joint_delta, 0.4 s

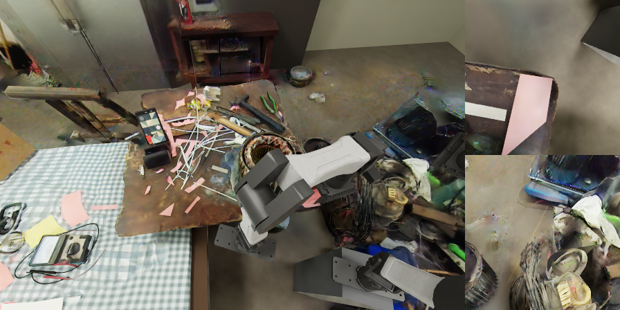R joints -21 70 67 -38 0 0, 310 -308 211, 70 -27 -66, -36 -93 1, 46. L joints -46 88 72 -69 2 11, 170 16 116, 3 -8 -100, -84 -54 2, 38. Camera -122 191 728, 51 15 -84, 27 -96 -1

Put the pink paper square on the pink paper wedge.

L489593468580488619498
